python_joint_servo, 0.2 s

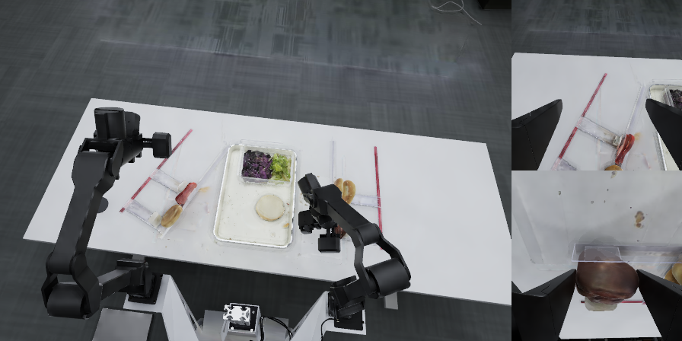R joints 22 90 48 -55 23 -67, 225 -273 57, 4 -41 -91, 100 2 3, 58. L joints 0 70 73 -45 0 0, 349 294 298, 74 1 -67, 2 -100 1, 86. Camera -91 -36 999, 46 3 -89, 9 -100 2
right.servo_j([0.376, 1.577, 0.844, -0.964, 0.404, -1.170])
right.gripper.move(0.058)
left.servo_j([0.007, 1.217, 1.278, -0.792, 0.003, -0.007])
left.gripper.move(0.086)

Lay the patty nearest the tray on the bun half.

right.servo_j([0.375, 1.540, 0.895, -1.049, 0.401, -1.168])
right.gripper.move(0.056)
